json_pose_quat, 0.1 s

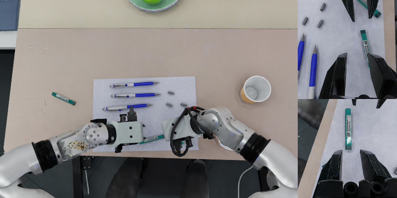R 219 -40 40, -17 63 -76, 96 27 1, 23. L 219 36 52, 12 -68 -72, -99 -9 -8, 27. Camera 164 -25 864, 18 5 -98, 3 -100 -5
{"right": {"position": [0.219, -0.040, 0.040], "rotation": [0.272, -0.565, -0.749, -0.212], "gripper": 0.023}, "left": {"position": [0.219, 0.036, 0.052], "rotation": [0.223, 0.677, -0.636, 0.298], "gripper": 0.027}}

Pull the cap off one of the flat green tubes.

{"right": {"position": [0.217, -0.040, 0.039], "rotation": [0.274, -0.566, -0.749, -0.211], "gripper": 0.024}, "left": {"position": [0.201, 0.046, 0.051], "rotation": [0.222, 0.709, -0.601, 0.293], "gripper": 0.028}}
